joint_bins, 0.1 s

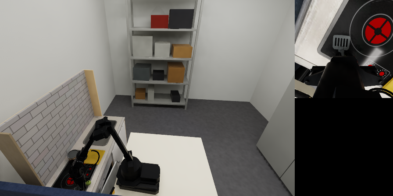R joints 18 17 40 1 33 -17, 245 80 15, 0 0 -100, 56 -83 1, 17. Camera -149 466 806, 11 -86 -50, -99 -13 0

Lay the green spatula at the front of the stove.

128 128 128 128 128 128 147
